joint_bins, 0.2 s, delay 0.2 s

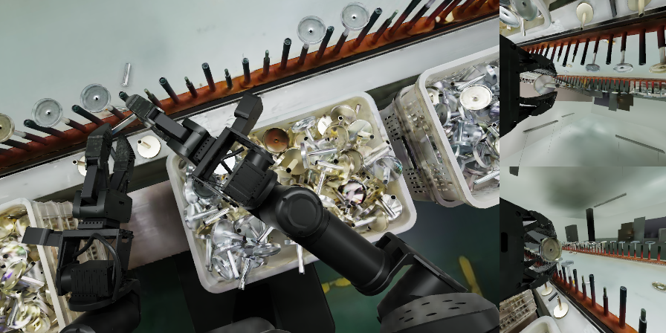R joints 10 -20 28 -128 -106 1 -27, 427 34 290, 75 61 -24, -24 -8 -97, 64. L joints 33 15 -21 -139 95 -10 20, 399 79 289, 93 -30 -21, 25 8 97, 41. Camera 200 -118 827, 11 -3 -99, -31 -95 -1

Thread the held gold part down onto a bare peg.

121 120 131 131 138 129 130 134 143 143 143 120 138 129 121 125
